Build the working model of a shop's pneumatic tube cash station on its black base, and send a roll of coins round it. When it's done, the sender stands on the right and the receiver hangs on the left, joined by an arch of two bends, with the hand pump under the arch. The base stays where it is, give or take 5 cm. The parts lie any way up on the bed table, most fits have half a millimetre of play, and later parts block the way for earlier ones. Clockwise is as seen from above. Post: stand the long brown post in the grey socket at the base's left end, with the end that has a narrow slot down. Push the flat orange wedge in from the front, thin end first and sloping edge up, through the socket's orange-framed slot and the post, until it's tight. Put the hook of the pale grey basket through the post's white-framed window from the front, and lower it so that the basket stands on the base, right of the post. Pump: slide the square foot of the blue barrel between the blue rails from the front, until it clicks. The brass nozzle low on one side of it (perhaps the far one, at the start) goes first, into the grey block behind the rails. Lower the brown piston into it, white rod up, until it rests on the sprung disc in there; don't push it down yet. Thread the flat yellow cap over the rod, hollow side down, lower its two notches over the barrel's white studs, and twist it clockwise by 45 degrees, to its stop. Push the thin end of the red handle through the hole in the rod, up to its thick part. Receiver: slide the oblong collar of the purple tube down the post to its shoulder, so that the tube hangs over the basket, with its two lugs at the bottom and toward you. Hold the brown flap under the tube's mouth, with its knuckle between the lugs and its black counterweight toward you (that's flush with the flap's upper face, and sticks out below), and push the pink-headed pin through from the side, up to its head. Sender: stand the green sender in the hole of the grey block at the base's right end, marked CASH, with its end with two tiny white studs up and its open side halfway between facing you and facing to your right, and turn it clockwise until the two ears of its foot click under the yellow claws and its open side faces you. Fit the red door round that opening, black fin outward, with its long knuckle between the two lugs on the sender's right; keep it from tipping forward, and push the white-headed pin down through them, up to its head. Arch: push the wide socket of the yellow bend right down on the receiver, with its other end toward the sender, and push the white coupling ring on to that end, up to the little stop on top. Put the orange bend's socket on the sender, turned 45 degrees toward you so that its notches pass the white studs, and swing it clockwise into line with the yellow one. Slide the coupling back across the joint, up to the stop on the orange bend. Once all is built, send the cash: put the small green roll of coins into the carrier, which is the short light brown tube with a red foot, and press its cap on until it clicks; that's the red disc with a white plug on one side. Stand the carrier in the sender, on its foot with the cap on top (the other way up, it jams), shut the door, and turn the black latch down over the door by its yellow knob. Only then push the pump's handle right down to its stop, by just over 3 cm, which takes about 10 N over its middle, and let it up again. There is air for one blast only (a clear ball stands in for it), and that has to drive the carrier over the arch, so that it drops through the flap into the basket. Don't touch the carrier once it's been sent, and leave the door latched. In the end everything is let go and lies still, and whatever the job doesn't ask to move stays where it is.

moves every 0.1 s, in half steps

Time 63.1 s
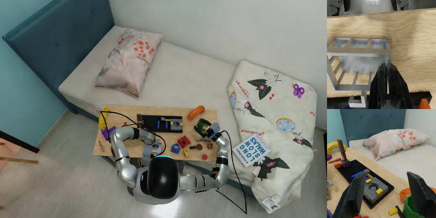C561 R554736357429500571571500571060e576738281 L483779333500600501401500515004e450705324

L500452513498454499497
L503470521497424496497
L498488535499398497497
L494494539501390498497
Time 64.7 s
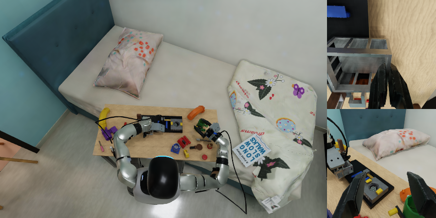C561 R554736357429500571571500571060e576738281 L480777354499600499497499400004e453711325

L504492506
L502492505
L502492505
L502492505
L502492505
L502492505
L504492506
L502492505
L502492505
L502494505
L502494505
L502494505
L502494505
L502494505
L502494505
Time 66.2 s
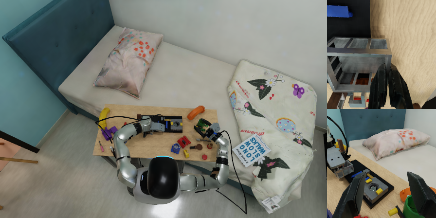C561 R554736357429500571571500571060e576738281 L480776354499600500498500400004e453711325

L501496503
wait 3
L502498501
L504498502500498500497
L504498504
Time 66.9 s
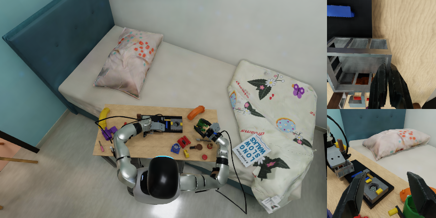C561 R554736357429500571571500571060e576738281 L480775355499600500498500400004e454710325

L503500508
L502500510
L501502512
L499502506
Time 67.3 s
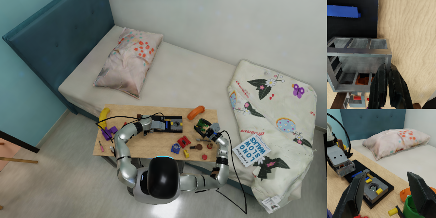C561 R554736357429500571571500571060e576738281 L481775356500600500500500400004e455711325

hold
hold
hold
L499502502
L500502504
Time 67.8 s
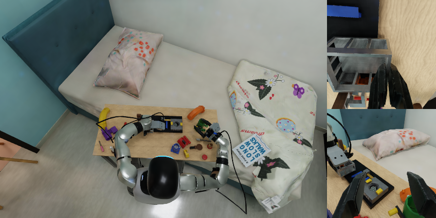C561 R554736357429500571571500571060e576738281 L480775357499600500499500400004e455711325

L501500507
L501500507
L501500507
L501500507
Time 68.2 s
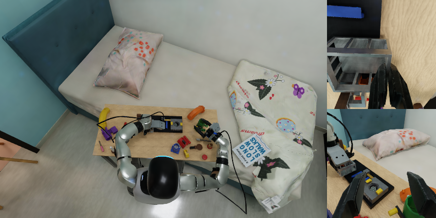C561 R554736357429500571571500571060e576738281 L481775358499600499499499400004e456711326

L499498511
L498498513504502500497
L498498513
L499500506
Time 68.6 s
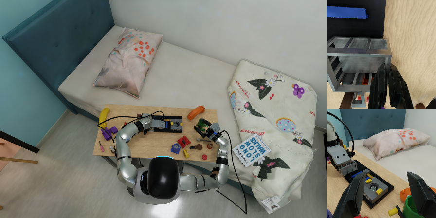C561 R554736357429500571571500571060e576738281 L481775359500600501498501400004e456711326

hold
hold
hold
L499500506
L499500511499498502497
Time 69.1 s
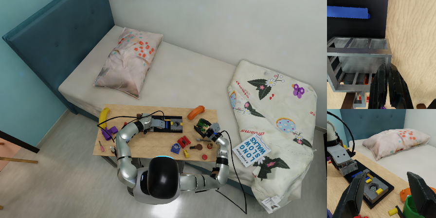C561 R554736357429500571571500571060e576738281 L481775360500600501498501400004e457711326

L499502515
L500502518497498501497
L499508511
L498516504
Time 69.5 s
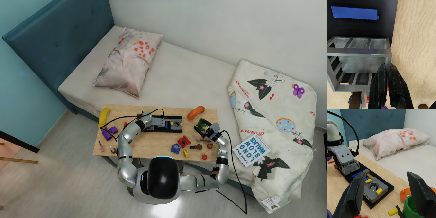C561 R554736357429500571571500571060e576738281 L481776362499600500499500400004e460713326

L499514497
L499510497
L499506497
L497506496
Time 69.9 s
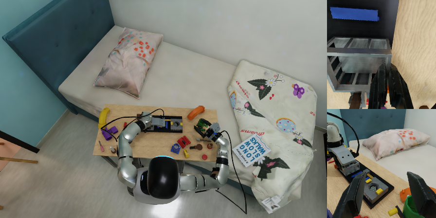C561 R554736357429500571571500571060e576738281 L481777362499600501499501400004e460713326

L498506495
L500506496
L497504496
L497504496
L497504496
L497504496
L497504496
L497504496
L497504496
L499502497
L499500497500500500497
L498500499500500500518
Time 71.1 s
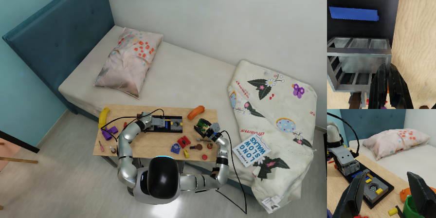C561 R554736357429500571571500571060e576738281 L481777362499600501499501400006e460713326

L501502498500500500518
L501502498500500500513
hold
hold
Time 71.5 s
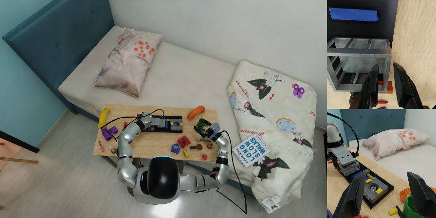C561 R554736357429500571571500571060e576738281 L481777362499600501498501400020e459713326

hold
hold
L501474498
L501446498
L517420484497494483533
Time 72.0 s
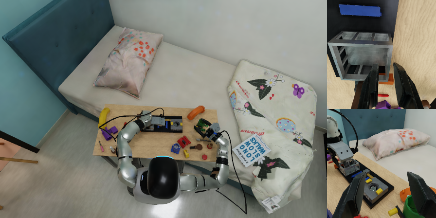C561 R554736357429500571571500571060e576738281 L480771363500600503499503400027e457710326

L531414469496490467533
L566432439500482442520
L598454419504476424500
L612474406507474419500
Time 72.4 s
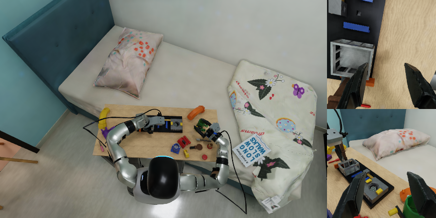C561 R554736357429500571571500571060e576738281 L489762353531595506515502401053e445709321

L615476408511476420500
L616480410516476423500
L617484413519474422500e473628442
L613498418521474426500e495638430
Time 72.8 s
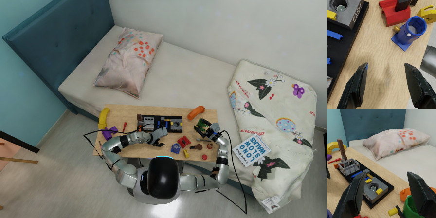C561 R554736357429500571571500571060e576738281 L508765336567572519532496405053e436727312

L606506426525476432500
L571516457526482457500
L547528468521494477500
L521518484513500491500
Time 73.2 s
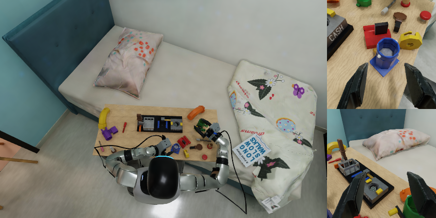C561 R554736357429500571571500571060e576738281 L519770328579551534540499408053e438742302

L511508487504502496500
L506498487
L505498489
L505496489
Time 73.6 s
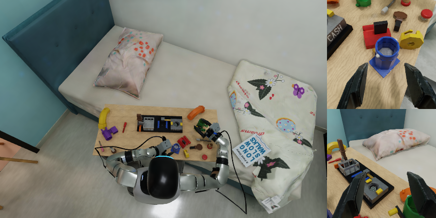C561 R554736357429500571571500571060e576738281 L520771328579551535540501408053e439743302

L505496489
L506494487
L506494487
L506494487
L506496487
L506494487
L504496491
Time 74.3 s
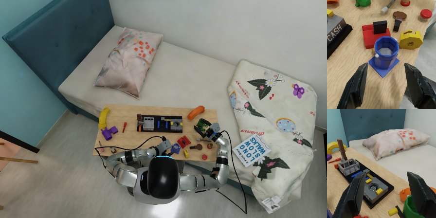C561 R554736357429500571571500571060e576738281 L520770328579550535540500408053e439743302

L504496491
L504496491
L504496491
L504496491
L504496491
L504496491
L504498491
L503498495
L502498496
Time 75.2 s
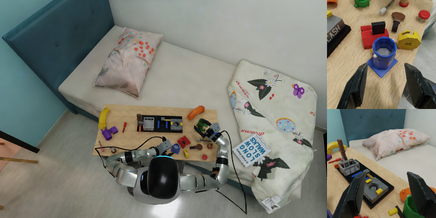C561 R554736357429500571571500571060e576738281 L520770327580550534540500408053e439744302

L504498497
L504498497
L502498496
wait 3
L514510507500498500500
L528518516
L533526523
L529526523504498502500
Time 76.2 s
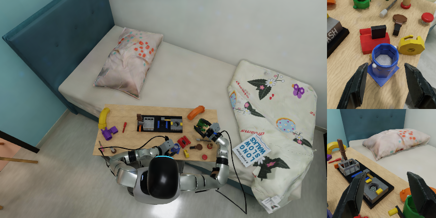C561 R554736357429500571571500571060e576738281 L525773330579550535541499409053e444745303

L528524521
L529520519
L518512513502500501460
L506506505502500501460
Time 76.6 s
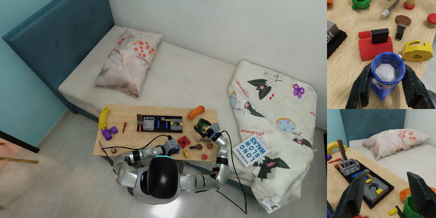C561 R554736357429500571571500571060e576738281 L529776332579550536541500409039e448747304

L502500501502500501461
L502500501502500501463
L502500501502502501463
L500500500502502501463
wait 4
L499474502
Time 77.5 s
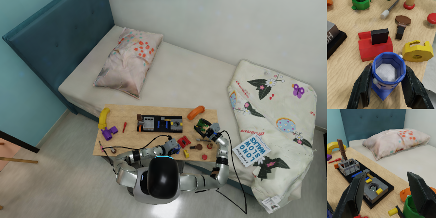C561 R554736357429500571571500571060e576738281 L529776332579550536541501409038e448747304

L495450502500498500490
L469442531498486495490
L443450556496476491490
L429470576497468492490
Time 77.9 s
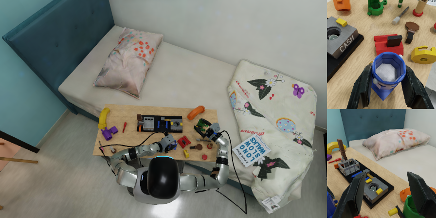C561 R554736357429500571571500571060e576738281 L522769338576549543549501413038e444744305

L429482579496468494490
L442490567500472496490
L448496559499476497490
L458500548501478498490
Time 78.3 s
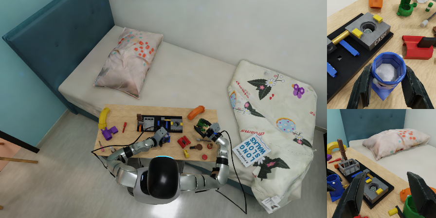C561 R554736357429500571571500571060e576738281 L511768349568549554562500421038e439742303

L458502548500478500490
L467506544502484501490
L475510541502488501490
L487510536502492501490
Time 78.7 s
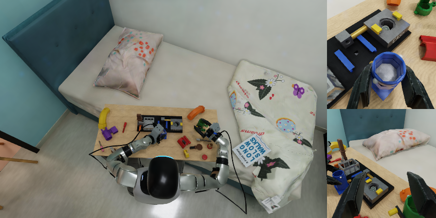C561 R554736357429500571571500571060e576738281 L506770355563550559568500427038e439742303

L494506535
L499502524
L499498515
L499494506
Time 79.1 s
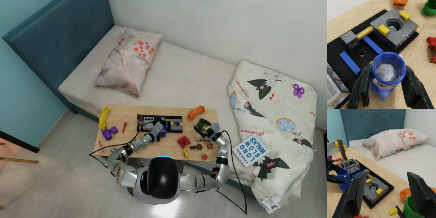C561 R554736357429500571571500571060e576738281 L506772358562550560569500428038e440742304

L500494504
L500494504
L500494504
L500494504
L500494504
L500494504
L500494504
L500494504
L500494504
L500494504
L502498505
L502502505499500497490
L501504507
L501502507
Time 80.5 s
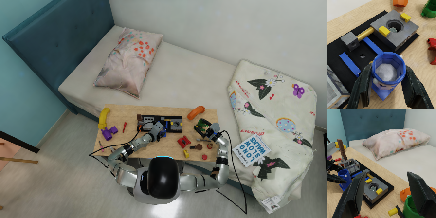C561 R554736357429500571571500571060e576738281 L506772359563550560569499428038e440742305

L501500507
L500500509
L500502509
L500502509
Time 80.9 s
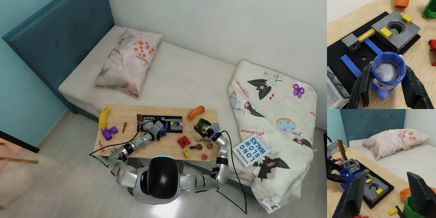C561 R554736357429500571571500571060e576738281 L506772360563550560569499428038e441742305

L499502506
hold
hold
hold
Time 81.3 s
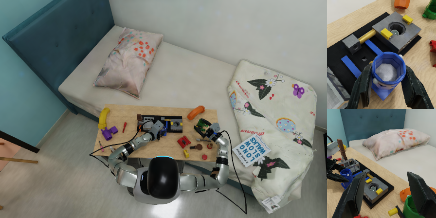C561 R554736357429500571571500571060e576738281 L506772361563549560569499428038e441742306

hold
L500500504
L499500506
L499502506
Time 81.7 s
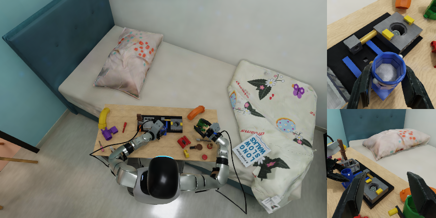C561 R554736357429500571571500571060e576738281 L506772362563550560569499428038e442742306

L499500506
L499500506
L498498508502500501490
L498498508
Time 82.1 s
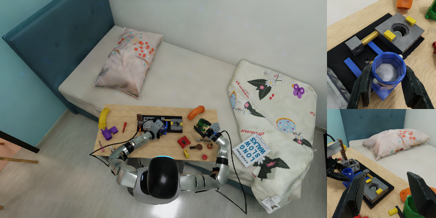C561 R554736357429500571571500571060e576738281 L506772363563550560569500428038e442742306

L499498506
L500498504
hold
hold
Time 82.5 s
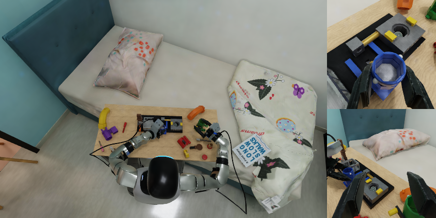C561 R554736357429500571571500571060e576738281 L506772363563550560569500428038e442741307

hold
L500498509
L500498518
L501498525
L499498529
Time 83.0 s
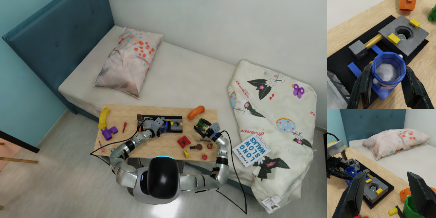C561 R554736357429500571571500571060e576738281 L506772366563550560569500427038e444741308

L499498529
L499498529
L500498527
L499498529
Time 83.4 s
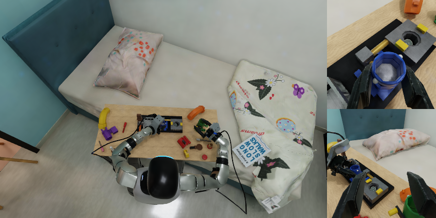C561 R554736357429500571571500571060e576738281 L507772371563550560569500428038e446740311

L497496528503498499490
L496494525
L496492522504496500490
L493488523506494501490
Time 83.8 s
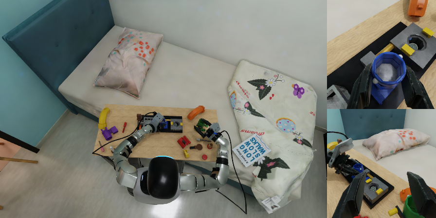C561 R554736357429500571571500571060e576738281 L507772374563550560569500428038e448739312

L493488519506496501490
L493488514506496501490
L494488513506496501490
L494488513506496501490
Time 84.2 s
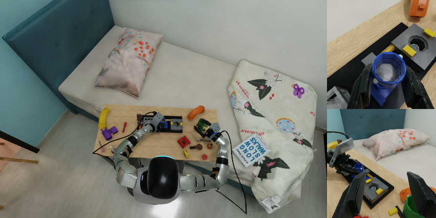C561 R554736357429500571571500571060e576738281 L507772375563550560569500428038e448739313

L494488513506496501490
L494488513507496499490
L494488513506496501490
L494488513506496501490
L494490513504496500490
L494490513504496500490
L494490513504496500490
L494488513506496501490
L494488513506496501490
L496494504503498499490
L499500497500500500490
L499500497500500500518
L499500497500500500518
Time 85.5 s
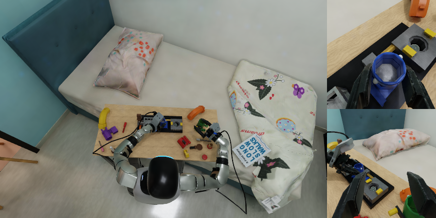C561 R554736357429500571571500571060e576738281 L506772375562549561570501428045e448739313

L499500497500500500515
L502500496
L502502496
L502502496
L502502496
L486488479
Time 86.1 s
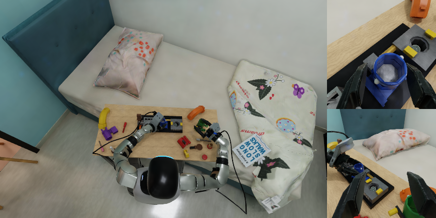C561 R554736357429500571571500571060e576738281 L506771375562549562570502429054e447739312

L470476465
L464452455502504496477
L470434454506504492477
L462402461517498488487
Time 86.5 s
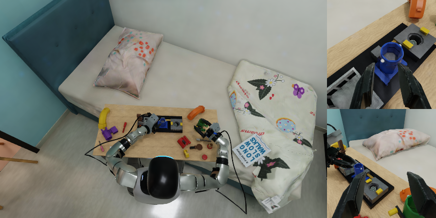C561 R554736357429500571571500571060e576738281 L498763369561546564571504429032e437737307

L462378461522498482500
L438396445526482479500
L413424428528466480500
L400448414529456479500
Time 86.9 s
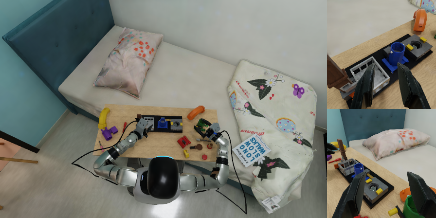C561 R554736357429500571571500571060e576738281 L483750359553532579582506443032e426733291

L399452416531452478500e469496348
L395462419532448480500e493494344
L391468419533446483500
L389478418531446487500
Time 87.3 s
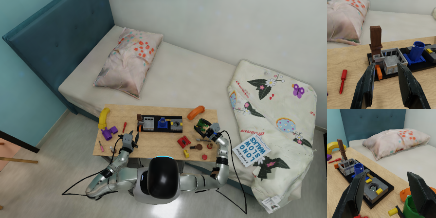C561 R554736357429500571571500571060e576738281 L461747344523514596597501476032e424732263

L390488416529446487500
L388504415526444488500
L388520411521444490500
L400546414514446494500
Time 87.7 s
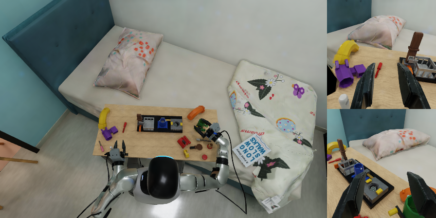C561 R554736357429500571571500571060e576738281 L440748330486497599599495513032e435732246

L409570419506448496500
L442598437497460501500
L467614454487472504500
L489604468484484505500
